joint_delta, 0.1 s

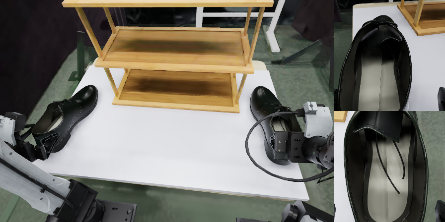R joints -23 45 21 -29 -20 -21, 225 -266 83, 65 8 -75, 9 -100 -3, 97. L joints 81 101 46 -47 68 100, 190 437 84, 90 -22 -37, -22 -97 4, 98. Camera -83 -5 561, 62 13 -77, 13 -99 -6

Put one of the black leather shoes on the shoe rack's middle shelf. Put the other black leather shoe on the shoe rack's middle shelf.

R504507440638482514501 L457497452710542355501
